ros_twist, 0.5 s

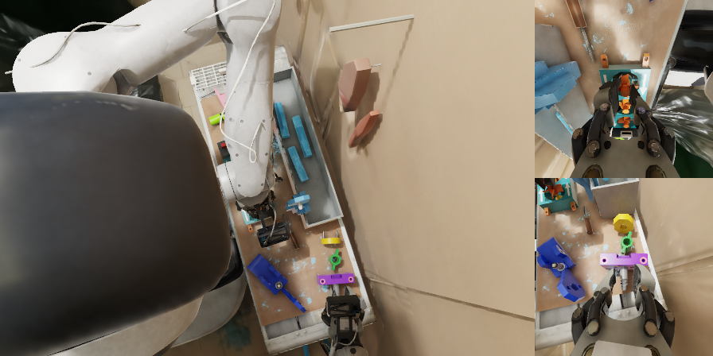R 361 -194 55, 17 80 -57, 98 -19 2, 29. L 220 56 50, 3 -15 -99, -100 -8 -2, 13. Camera 216 -62 1056, 5 18 -98, 97 -25 0

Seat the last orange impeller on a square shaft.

right_twist: {linear: {x: 0.000, y: 0.000, z: 0.000}, angular: {x: 0.00, y: 0.00, z: 0.00}}
right_gripper: {position: 0.031}
left_twist: {linear: {x: -0.001, y: -0.001, z: -0.015}, angular: {x: 0.00, y: 0.00, z: 0.00}}
left_gripper: {position: 0.000}
